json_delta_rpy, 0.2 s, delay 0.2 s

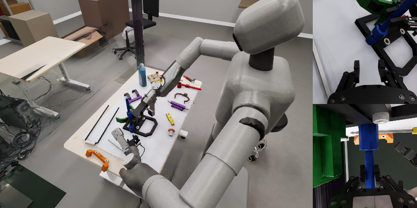R 510 100 93, 29 82 -50, -94 35 1, 14. L 456 187 61, 55 -67 -50, -51 -74 44, 31. Camera 95 614 844, 32 -65 -69, -90 -44 0

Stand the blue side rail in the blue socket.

{"right": {"position": {"x": 0.2, "y": 0.0, "z": 0.0}, "rotation": {"roll": 0.4, "pitch": -0.2, "yaw": 8.0}, "grip": 0.00}}
